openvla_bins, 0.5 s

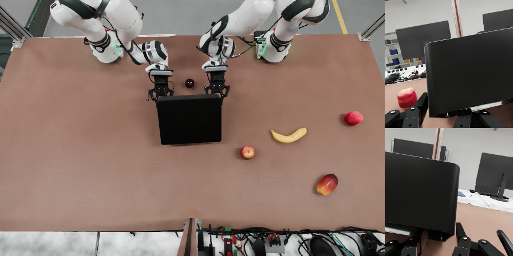R -160 -116 1019, 7 96 -28, -98 1 -19, 45. L 128 -133 1009, -5 95 -31, -98 1 19, 45. Camera 1043, -1 -33 -94

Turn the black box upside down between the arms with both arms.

129 123 174 163 104 132 126 128 122 174 163 150 124 127
